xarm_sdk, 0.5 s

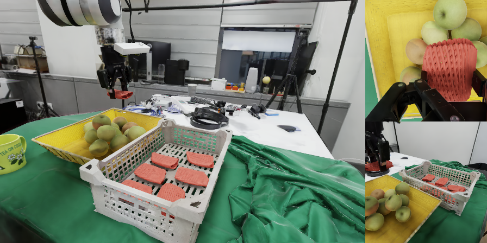R 592 182 215, 10 -2 -99, -100 0 -10, 60. Camera 93 -297 357, 86 38 -34, 42 -91 5
arm.set_servo_cartesian([592.2, 182.1, 215.1, -174.3, -0.9, -90.0])
arm.set_gripper_position(582)

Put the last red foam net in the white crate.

arm.set_servo_cartesian([590.8, 109.9, 228.9, -171.6, -0.3, -89.3])
arm.set_gripper_position(201)
